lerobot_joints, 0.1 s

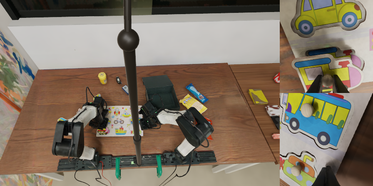R joints 37 89 36 -17 -16 24, 206 -37 20, 10 42 -90, 29 -88 -37, 0. L joints -8 82 42 -51 0 5, 202 219 43, -2 0 -100, -23 -97 0, 12. Camera -199 1 997, 56 -3 -82, -5 -100 0
{"right_j1.pos": 37.0, "right_j2.pos": 88.6, "right_j3.pos": 36.0, "right_j4.pos": -17.4, "right_j5.pos": -16.2, "right_j6.pos": 23.7, "right_grip.pos": 0, "left_j1.pos": -8.3, "left_j2.pos": 81.8, "left_j3.pos": 41.9, "left_j4.pos": -51.3, "left_j5.pos": 0.1, "left_j6.pos": 4.7, "left_grip.pos": 13}

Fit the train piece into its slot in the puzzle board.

{"right_j1.pos": 37.1, "right_j2.pos": 88.6, "right_j3.pos": 34.8, "right_j4.pos": -17.8, "right_j5.pos": -15.5, "right_j6.pos": 23.5, "right_grip.pos": 0, "left_j1.pos": -9.4, "left_j2.pos": 81.8, "left_j3.pos": 41.7, "left_j4.pos": -50.5, "left_j5.pos": 0.3, "left_j6.pos": 3.6, "left_grip.pos": 0}
